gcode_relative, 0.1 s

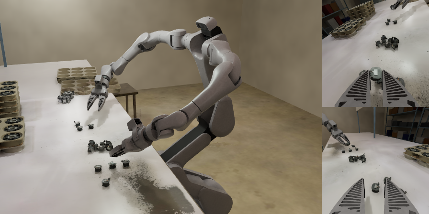R 424 -282 106, 45 78 -44, 87 -50 0, 57. L 435 274 80, 44 -66 -61, -90 -33 -28, 32. Base. Camera 751 1663 820, -34 -88 -34, -93 36 0

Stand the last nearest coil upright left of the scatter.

T1 G91 G1 X0.0 Y0.0 Z0.0 A0.0 B0.0 C0.0 S58.2
T2 G91 G1 X3.4 Y16.7 Z-7.7 A-3.6 B3.5 C2.5 S17.9
